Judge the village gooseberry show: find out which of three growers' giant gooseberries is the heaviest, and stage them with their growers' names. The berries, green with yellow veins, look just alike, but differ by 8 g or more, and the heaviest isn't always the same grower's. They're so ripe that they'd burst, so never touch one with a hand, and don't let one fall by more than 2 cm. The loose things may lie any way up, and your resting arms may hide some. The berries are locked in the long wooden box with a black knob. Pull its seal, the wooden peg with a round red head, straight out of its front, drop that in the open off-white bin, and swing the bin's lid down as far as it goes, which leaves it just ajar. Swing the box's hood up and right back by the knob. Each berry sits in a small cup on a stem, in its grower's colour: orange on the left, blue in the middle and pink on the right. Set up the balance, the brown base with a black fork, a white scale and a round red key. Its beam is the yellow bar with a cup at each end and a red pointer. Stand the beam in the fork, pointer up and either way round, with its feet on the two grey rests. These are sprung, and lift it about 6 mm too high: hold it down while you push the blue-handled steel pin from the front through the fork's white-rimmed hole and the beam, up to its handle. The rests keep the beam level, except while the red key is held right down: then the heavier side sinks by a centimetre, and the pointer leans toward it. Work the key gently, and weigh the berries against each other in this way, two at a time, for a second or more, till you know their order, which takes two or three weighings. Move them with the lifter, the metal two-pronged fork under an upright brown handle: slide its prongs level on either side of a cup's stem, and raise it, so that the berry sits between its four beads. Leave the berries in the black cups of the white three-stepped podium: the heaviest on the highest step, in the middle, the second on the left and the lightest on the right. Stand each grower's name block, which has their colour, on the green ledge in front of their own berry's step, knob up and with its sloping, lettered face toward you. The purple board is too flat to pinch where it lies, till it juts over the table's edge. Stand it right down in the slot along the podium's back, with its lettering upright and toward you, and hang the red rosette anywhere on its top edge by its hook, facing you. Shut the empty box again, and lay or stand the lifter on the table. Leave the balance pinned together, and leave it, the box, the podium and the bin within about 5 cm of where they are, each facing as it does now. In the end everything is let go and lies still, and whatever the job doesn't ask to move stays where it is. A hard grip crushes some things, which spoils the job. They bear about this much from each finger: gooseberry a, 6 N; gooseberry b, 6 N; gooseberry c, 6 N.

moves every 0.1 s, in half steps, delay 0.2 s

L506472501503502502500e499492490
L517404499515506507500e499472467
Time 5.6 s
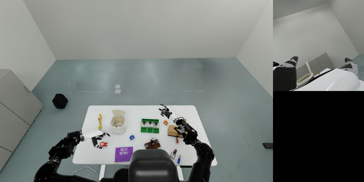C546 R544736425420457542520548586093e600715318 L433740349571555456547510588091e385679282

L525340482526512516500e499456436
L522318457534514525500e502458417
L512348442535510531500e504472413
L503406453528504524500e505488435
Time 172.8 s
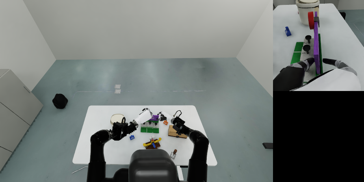C546 R539763414413548510511500599017e587690329 L517735406521568570592463508048e439684332

L502488501
hold
hold
hold
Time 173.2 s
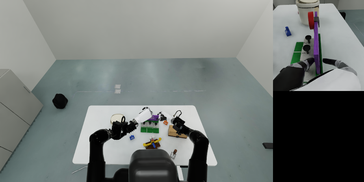C546 R539763414413548510511500599017e587690329 L517732406521568570592463508049e438682331

L501502498497498498500e498500499
L501510494488496493500e496506500
L502522489476496485500e490518501
L503534488467492477500e483530501
L502538485459490468500e479542499
L502542478451490461500e476548497
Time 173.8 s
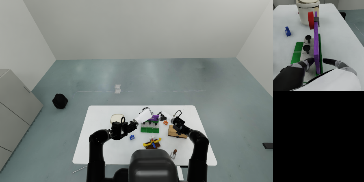C546 R539763414413548510511500599017e587690329 L518734405527575560587454517049e436685331

L500538477446490455500e471554494
L501530475443490448500e469558490
L495518481444488442500e468562487
L489502487445488436500e467566482
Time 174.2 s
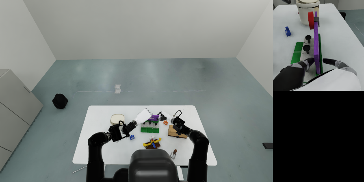C546 R539763414413548510511500599017e587690329 L520738400552579532567439543049e431695330

L476488497449488434500e465566476
L459476510454486430500e464564471
L437468522460482428500e466562467
L417466531466478430500e466558463
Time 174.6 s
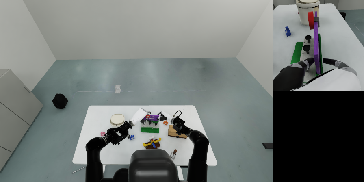C546 R539763414413548510511500599017e587690329 L517731400585551513528435570049e425707326

L398468536474476432500e467554461
L384472537480474436500e471550459
L374480538483472443500e473544460
L373488530488474450500e476536462
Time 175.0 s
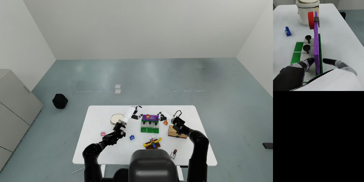C546 R539763414413548510511500599017e587690329 L497720408597504522484446583049e419718319

L382494524492476460500e480530467
L398500517494478468500e485524472
L421504510496482476500e489516479
L453506504498490487500e494510487
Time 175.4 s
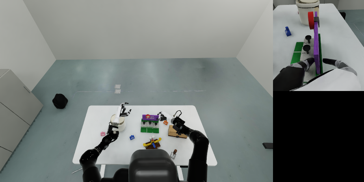C546 R539763414413548510511500599017e587690329 L473716413589476539454461580049e415724313

L481504500e497504493
L494504501
hold
hold
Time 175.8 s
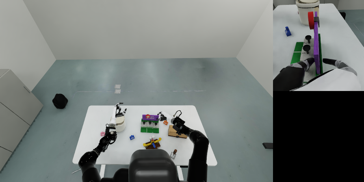C546 R539763414413548510511500599017e587690329 L467717414586471543449464578049e414726311

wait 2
R503496499499496497500
R507494500500494493500
R517488503502490485505
R524486503502486478505
R531486503504482474506
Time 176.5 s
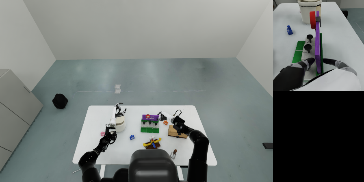C546 R540763413415553505506500600018e587688329 L467717414586471543449464578049e414726311

R535490500503480472506
R536494499503480472507
R534494498503478472506
R536496494504478470507
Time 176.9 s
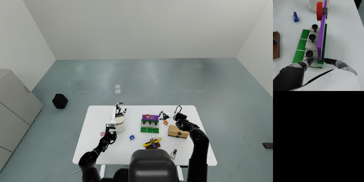C546 R547761413427569495491498600023e586685329 L467717414586471543449464578049e414726311

R537496492506478471506
R540494489505478473507
R541494487505478473506
R540494485507476474507
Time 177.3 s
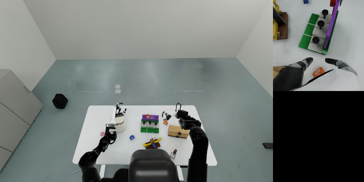C546 R555762410445583486474499597028e584681329 L467717414586471543449464578049e414726311

R541494483508476472506
R542496477507478474507
R538496472508478475506e519470484
R539496467508476475507e524466480
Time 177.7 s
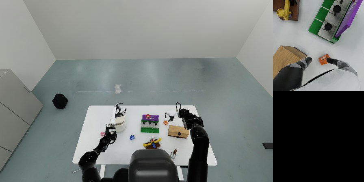C546 R563761406466593483458501591033e585676328 L467717414586471543449464578049e414726311

R533490469509476477506
R534490464511478478506
R533492462512478477505
R531492458512476477500
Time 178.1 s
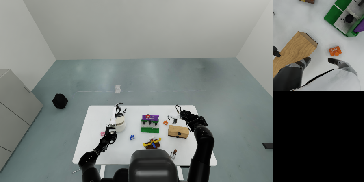C546 R571760399487598486443504582038e587669324 L467717414586471543449464578049e414726311

R526490457513476480500
R523490455513476480500
R521490454515476479500
R515490453516476482500e508464467
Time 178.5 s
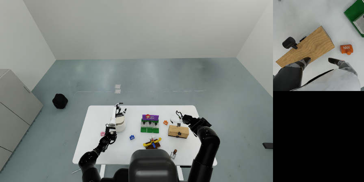C546 R577759391507600495430508570039e588661319 L467717414586471543449464578049e414726311

R511492451516476482500e514468466
R506494471508488491500
R501494475509490494500
R503496472512484488500
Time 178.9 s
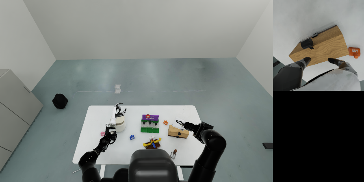C546 R580757383519598506421511560039e589655314 L467717414586471543449464578049e414726311

R502498466509484489500e523490474
R499498483505492496500e534498476
R497498489506496499500
R498500485508492495500
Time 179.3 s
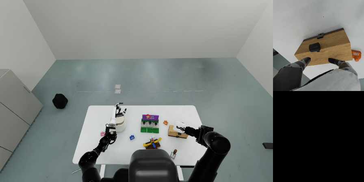C546 R581756378525596516416513553039e591652310 L467717414586471543449464578049e414726311

R498502480506492494500
R500502481505494496500e525502482
R499502486504496498500e529506483
R497502489506496499500
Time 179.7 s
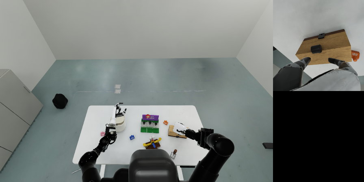C546 R581756375528593522414515548039e594652307 L467717414586471543449464578049e414726311

R497504489507494497500
R499504490
R501504494
hold
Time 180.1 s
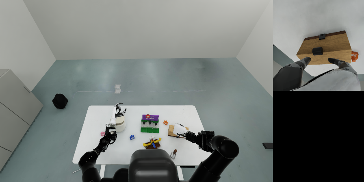C546 R580757373528592526412514546039e597653306 L467717414586471543449464578049e414726311

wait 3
R503510499
R505518503
R508526510
R511530513
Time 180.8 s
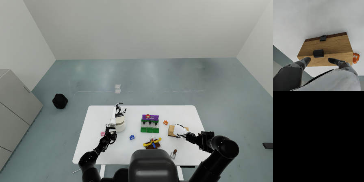C546 R581759372528592525412514546039e598654307 L467717414586471543449464578049e414726311

R508524510e515524509
R505516508e517518503
R505506508500500500495
R504500505500500500495
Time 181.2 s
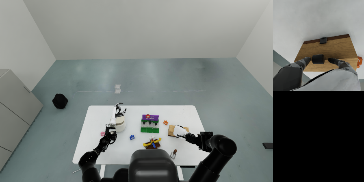C546 R582764374528592526412514546039e599658309 L467717414586471543449464578049e414726311

R501496506500500500491
R500496504500500500495
R500496507503500499491
R500496507503500499495
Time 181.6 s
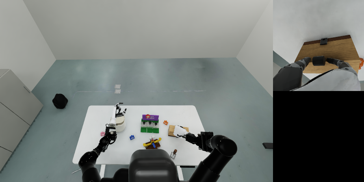C546 R582764374528593525412515546032e600659309 L467717414586471543449464578049e414726311

R501498503500500500491
R502500501500500500491
R502500501501500498491
R502500501501500498495
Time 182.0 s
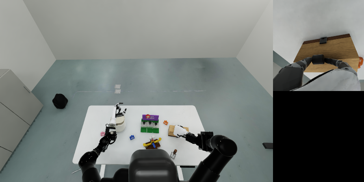C546 R582764374528593525412514546025e600659309 L467717414586471543449464578049e414726311

R500500500500500500495
R501496503500500500495
R502490508500500500505
R504480521
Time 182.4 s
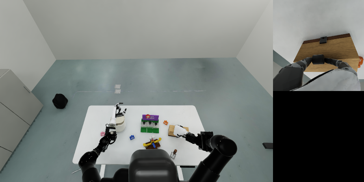C546 R582764375529592526412514546025e599658309 L467717414586471543449464578049e414726311

R504472531
R507466546e503498495
R508466552e504504500
R510474556
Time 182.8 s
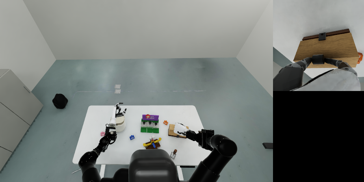C546 R583759380529592525412515545025e599658309 L467717414586471543449464578049e414726311

R509482557
R509490557
R508498556
R508506556
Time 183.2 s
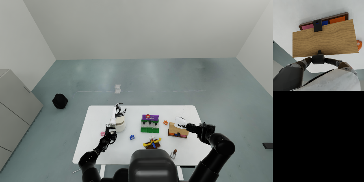C546 R585755390528592526412514546025e598660311 L467717414586471543449464578049e414726311

R508512556e500544531
R507522554e500552531
R506526548
R501518529
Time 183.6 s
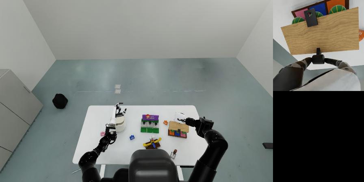C546 R588757403529592526412515546025e597667318 L467717414586471543449464578049e414726311

R501520522
R500524523
R499522521
R498520515
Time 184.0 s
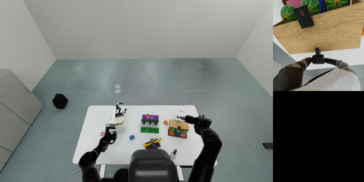C546 R589761409529592526413514546025e595675322 L467717414586471543449464578049e414726311

R497518512e506530506
R496516510e507528504
R499514506
R499514506
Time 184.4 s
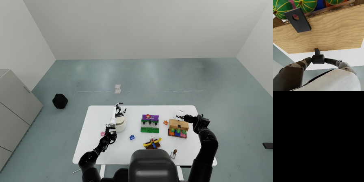C546 R589764412529592526412515546025e595680324 L467717414586471543449464578049e414726311

R499514506
R498512503
R497510501
R497508501
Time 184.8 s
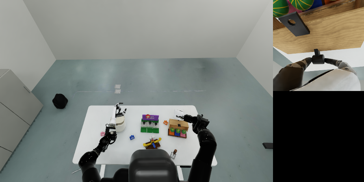C546 R589766414529592526413514546025e595683325 L467717414586471543449464578049e414726311

R497506501499500502519
R497504498499498502519
R497502498500498500510
hold
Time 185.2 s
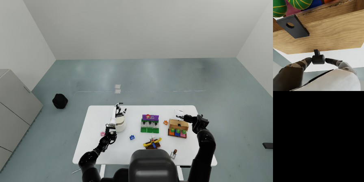C546 R589767414528592526412514546034e594684325 L467717414586471543449464578049e414726311

hold
R499504497
hold
hold
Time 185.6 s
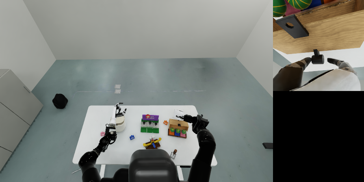C546 R589767414529592526412514546035e594683325 L467717414586471543449464578049e414726311

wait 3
R493486496
R491472492
R491460495
R489460495
R497476498
R502488501
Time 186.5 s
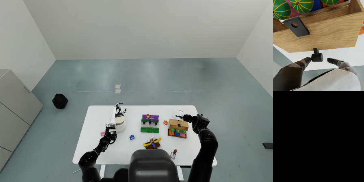C546 R587762412528592526412514545035e595680324 L467717414586471543449464578049e414726311

R504498500
R504498500
R504498500
hold
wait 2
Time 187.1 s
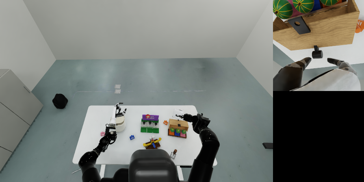C546 R587760412528592526412514546035e594677323 L467717414586471543449464578049e414726311

hold
R490486513498496492500e486496508
R467452538498486473500e452488520
R441416562501480463500e426482529
R442420553503484472500e434484523
R467460527504492486500e468494511
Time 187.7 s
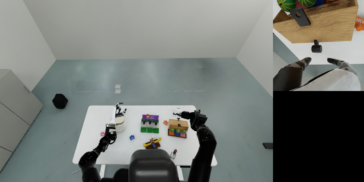C546 R583752417541587526413530539035e590676325 L467717414586471543449464578049e414726311

R489488510
R496498502
R496498502
R496498502
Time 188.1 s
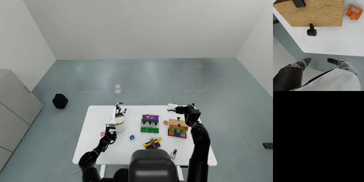C546 R579748420546584529413535536035e584674327 L467717414586471543449464578049e414726311

hold
hold
hold
hold
hold
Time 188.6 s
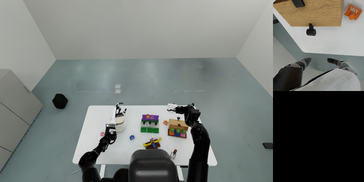C546 R578747421546584529413534536035e583673327 L467717414586471543449464578050e414726311

hold
R491482495
R483464490
R470434479
R463414473
R466422479
R474444484
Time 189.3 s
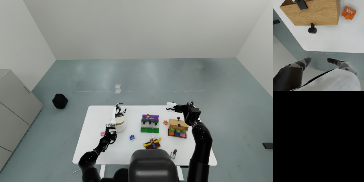C546 R574738418546584529414535536035e583668325 L467717414586471543449464578050e414726311

R489474491
R498492496
hold
hold
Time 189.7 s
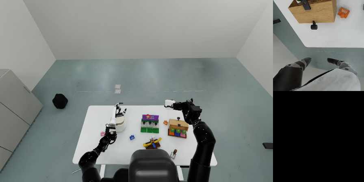C546 R570728416546584529413534536035e582661321 L467717414586471543449464578050e414726311

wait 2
R490506496499500506500e504502500
R465514492497502520500e509506501
R428522487495506535500e516510501
R398526475490510550500e522516502
R377520464486514562500e528520501
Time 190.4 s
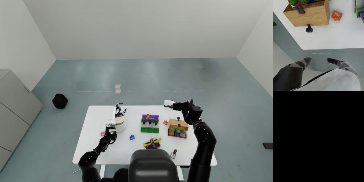C546 R562730414534590527410523538035e584662321 L467717414586471543449464578050e414726311

R368510454480518570500e533524499
R362492446474522573500e537526497
R368476436468522572500e538530495
R375458425462520570500e540530492
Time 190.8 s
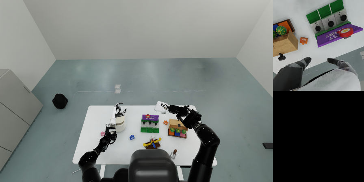C546 R534731406488598512415483550035e590666321 L467717414586471543449464578050e414726311

R392448415456518564500e541530490
R407440407456512557500e541530487
R424436402455506550500e537528485
R440436400457502539500e534526486
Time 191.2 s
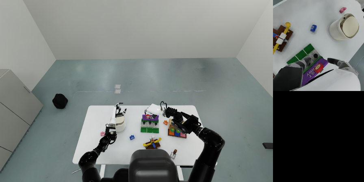C546 R512721391447585492434466567035e597671319 L467717414586471543449464578050e414726311

R455440402462498531500e530524486
R468446407469494523500e526520485
R480458422475492518500e522516488
R487470441482492510500e515512491
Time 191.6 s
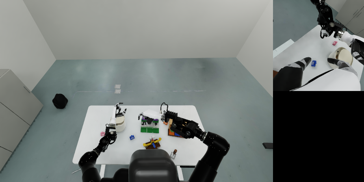C546 R499707368426559468444472578035e604676316 L467717414586471543449464578050e414726311

R494486464490496505500e509508494
R497494486e504504498
hold
hold
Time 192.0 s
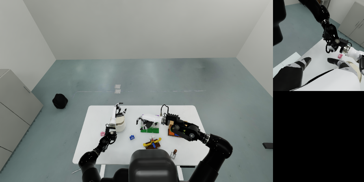C546 R497702360424552460442475578035e606678315 L467717414586471543449464578050e414726311

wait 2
R500502500e500502500
R499506494493500503500e502506501
R498516487485500505500e503514502
R497524482477500507500e505522503
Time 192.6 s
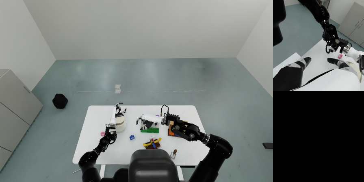C546 R497703359424550459443476578035e607680315 L467717414586471543449464578050e414726311

R496530476471500508500e505530503
R496536469465500511500e506538501
R495540462457500513500e509544501
R496540460451500515500e508550498
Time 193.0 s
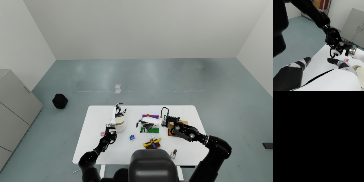C546 R496708355420536451445489582035e608685315 L467717414586471543449464578050e414726311

R495540455447500517500e510556495
R497538451444500519500e511562490
R498534450440502522500e512566484
R500528451434502523500e512568477
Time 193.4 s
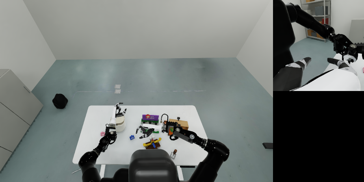C546 R495715346417505444445513583035e610696314 L467717414586471543449464578050e414726311

R503524450430502525500e511570471
R506518452429504527500e511570462
R510514457427504528500e512570453
R513508463425504531500e509568447
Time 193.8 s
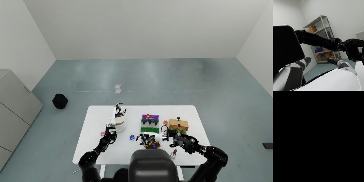C546 R496719337419463455442541570035e612709308 L467717414586471543449464578050e414726311

R517504468424506533500e509564440
R525502475424508533500e508560430
R531502484422508535500e508554423
R536504491424510536500e504546418
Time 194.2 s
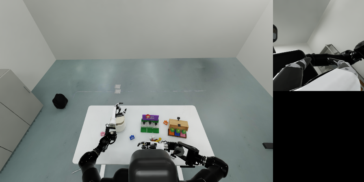C546 R499719331429432484434558548036e614721298 L467717414586471543449464578050e414726311

R540506496426512537500e501538414
R547508503427514539500e499530410
R554514507428516540500e498522407
R558520509432518538500e496512406
